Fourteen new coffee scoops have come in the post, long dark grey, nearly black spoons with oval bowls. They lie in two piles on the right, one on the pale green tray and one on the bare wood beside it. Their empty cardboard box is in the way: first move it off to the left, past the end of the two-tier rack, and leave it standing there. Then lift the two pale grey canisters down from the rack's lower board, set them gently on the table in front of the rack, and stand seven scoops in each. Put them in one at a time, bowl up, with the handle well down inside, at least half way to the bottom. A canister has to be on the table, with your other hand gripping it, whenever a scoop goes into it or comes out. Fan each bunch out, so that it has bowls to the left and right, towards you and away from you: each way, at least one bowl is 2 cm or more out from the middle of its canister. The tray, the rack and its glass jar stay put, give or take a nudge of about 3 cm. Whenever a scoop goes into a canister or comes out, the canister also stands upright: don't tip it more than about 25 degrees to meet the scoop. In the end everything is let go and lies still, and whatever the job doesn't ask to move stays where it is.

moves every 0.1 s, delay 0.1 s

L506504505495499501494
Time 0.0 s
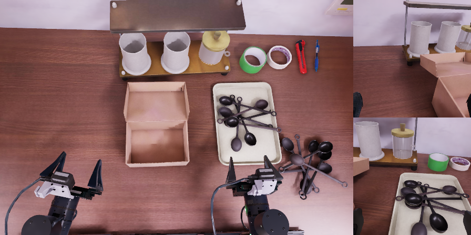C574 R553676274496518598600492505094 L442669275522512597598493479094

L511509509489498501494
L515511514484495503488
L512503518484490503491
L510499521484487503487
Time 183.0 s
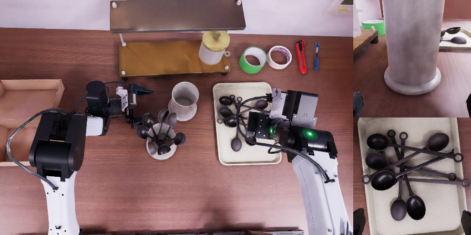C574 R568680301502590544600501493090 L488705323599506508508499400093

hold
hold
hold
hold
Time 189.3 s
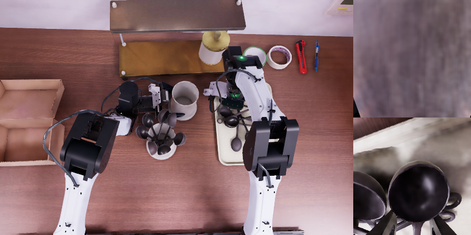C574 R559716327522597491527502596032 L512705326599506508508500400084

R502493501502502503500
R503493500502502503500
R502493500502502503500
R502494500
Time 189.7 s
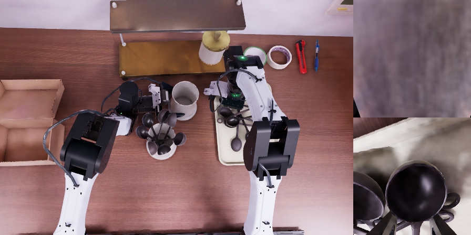C574 R559716327520598492528502596032 L512705326599506508508500400084

R500494500
R499495501
R499497501
hold
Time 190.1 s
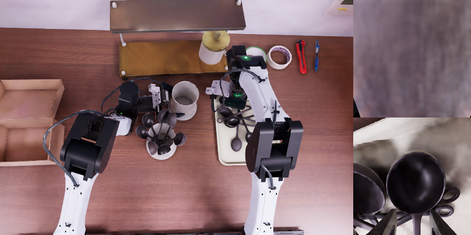C574 R559715327519598493529502596032 L512705326599506508508501400084

hold
hold
R500500500500500499468
R500500500500500499468
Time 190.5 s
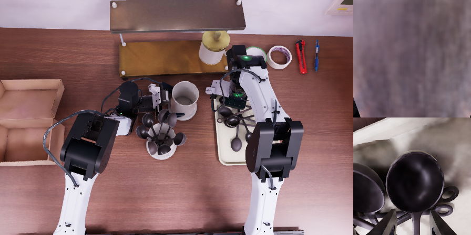C574 R559715327519598493529501596022 L512705326599506508508501400084

R500500500500500499489
R500500500500500499489
R500500500500500500489
R500496501
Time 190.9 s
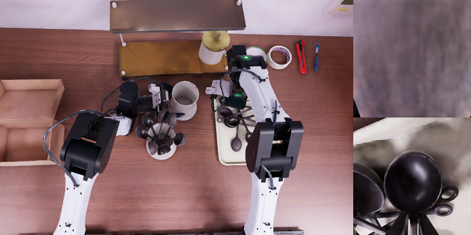C574 R559715327519598493529501596012 L512705326599506508508501400084

R500493502
R500487504
R500481505
R499474505
R499468505
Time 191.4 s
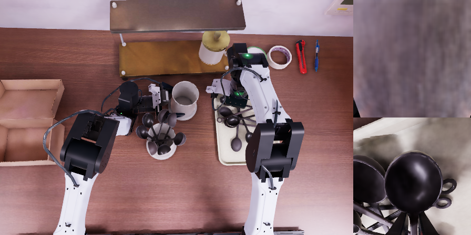C574 R559710326519598491529503596012 L512705326599506508508501400084

R499465505
R499464505504500500490
R500475504
R500485504
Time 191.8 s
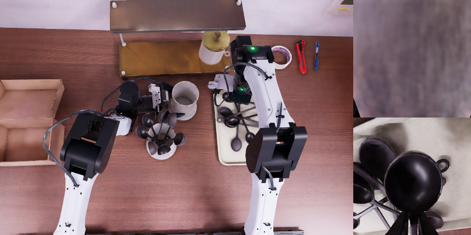C574 R559701327519598492529502596012 L512705326599506508508501400084

R500492504
R499495502
R500495503
R500496502
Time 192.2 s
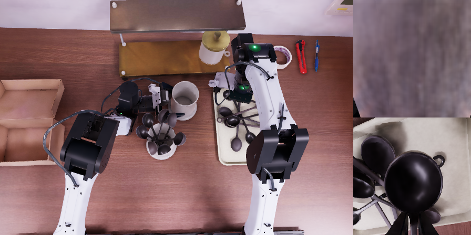C574 R559700327519598493529501596012 L512705326599506508508501400084

R500497502
hold
hold
hold
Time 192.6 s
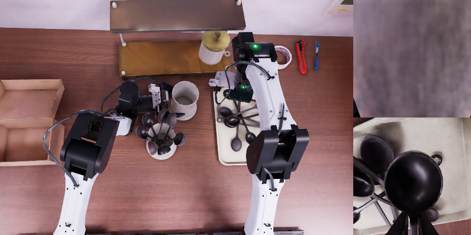C574 R559699327519598494529500596012 L512705326599506508508501400084

hold
hold
R494491499501500505490
R488482498503500510490
R479470498505500517490
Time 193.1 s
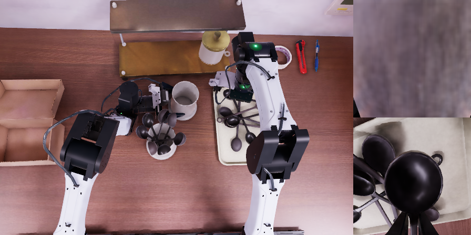C574 R559698327517598494529501596012 L512705326599506508508501400084

R473460497507500522490
R470456497508500525490
R469457496508500527490
R468460495507499528490
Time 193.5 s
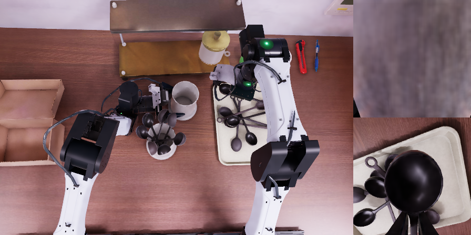C574 R552686326498600502530499595012 L512705326599506508508501400084

R467463495507498528490
R466465494506497529490
R466467492505496529490
R466471492505495529490
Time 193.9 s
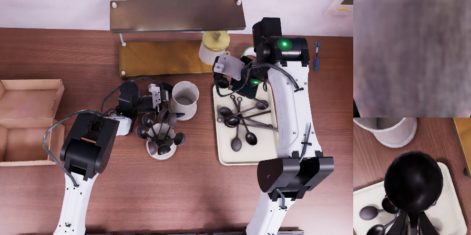C574 R542671325470594512529497596012 L512705326599506508508501400084

R466473493505495529490
R465475492504494529490
R465475491504493529490
R466476492505492529490
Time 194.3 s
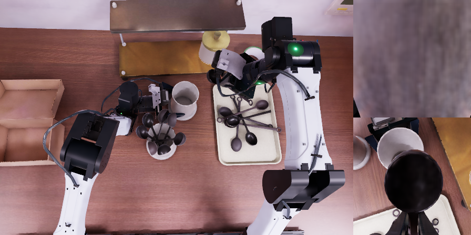C574 R532662324446582517525496597012 L512705326599506508508500400084

R467477491505492529490
R467479490504491529490
R468480489504491529490
R468481489504490528490
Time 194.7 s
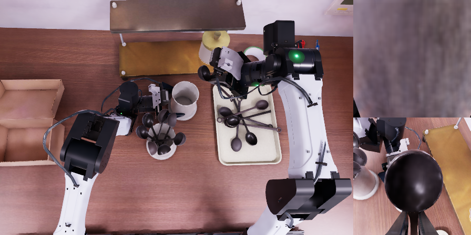C574 R524656323428567520520493598012 L512705326599506508508500400084

R467481488503489528490
R468482487503488528490
R467483486502487528490
R465487484501486527490
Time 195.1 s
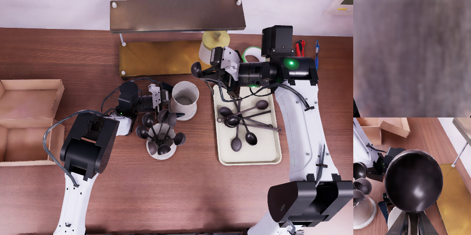C574 R516650323411542518513486598012 L512705326599506508508500400084

R465490483501485526490
R475509483500488518490
R485526483498492511490
R492539487499496504490
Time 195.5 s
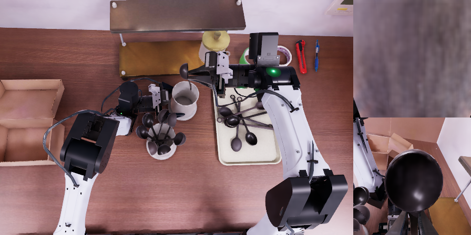C574 R508652322404524510505478597012 L512705326599506508508500400084

R494543489500498501490
R494544490501498499490
R495545490501499498490
R496533492
